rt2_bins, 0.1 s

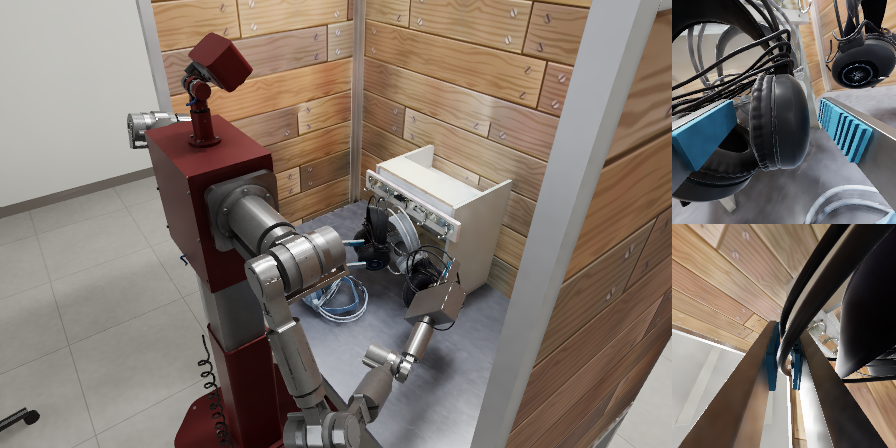R 453 -337 338, 87 39 29, -6 68 -73, 8. L 429 -9 180, 81 -58 9, -53 -78 -32, 73. Camera -288 -869 1057, 48 67 -56, 81 -58 0

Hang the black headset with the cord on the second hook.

0 128 128 128 128 128 128 255 128 128 128 128 128 128 0
